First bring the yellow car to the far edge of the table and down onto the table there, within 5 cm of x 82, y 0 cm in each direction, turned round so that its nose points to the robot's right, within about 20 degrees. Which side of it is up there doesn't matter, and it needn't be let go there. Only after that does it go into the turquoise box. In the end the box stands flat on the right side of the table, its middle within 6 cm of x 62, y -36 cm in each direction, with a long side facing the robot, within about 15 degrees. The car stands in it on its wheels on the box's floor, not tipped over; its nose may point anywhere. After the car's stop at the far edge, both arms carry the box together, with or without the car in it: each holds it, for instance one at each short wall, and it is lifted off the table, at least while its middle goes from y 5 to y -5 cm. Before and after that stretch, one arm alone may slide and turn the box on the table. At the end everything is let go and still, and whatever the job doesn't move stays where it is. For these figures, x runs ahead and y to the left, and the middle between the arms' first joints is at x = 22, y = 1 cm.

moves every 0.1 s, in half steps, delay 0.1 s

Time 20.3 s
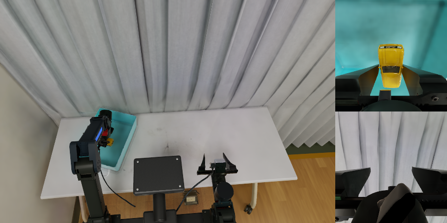C556 R549717336497507600400507497084 L409762369474596509476502403044

L498548504
L498544504
L498546502
L498532500
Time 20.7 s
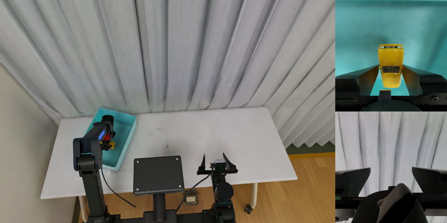C556 R549717336497507600400507497084 L409773369474596509476503403044

L496522504
L496518502
L498516500
L498512498
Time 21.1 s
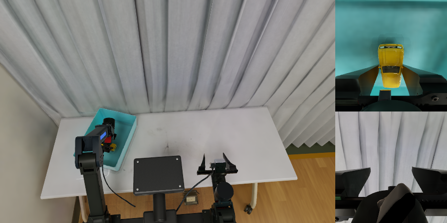C556 R549717336497507600400507497084 L409778370474596509476503403044

L498510500
L498508500
L498508500
L496508500
